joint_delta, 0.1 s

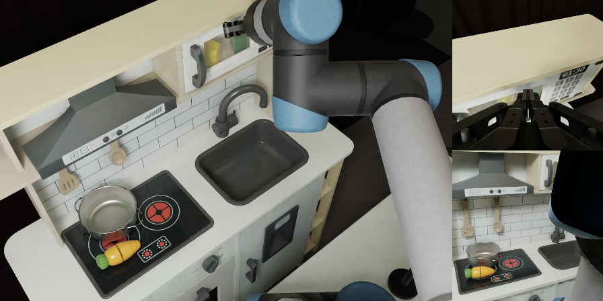R joints -217 -119 116 -138 -76 -11, 465 -110 376, 74 -27 -62, -34 -94 0, 1. Camera -91 380 914, 50 -40 -77, -62 -78 0

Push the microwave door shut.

R505481512511490508499
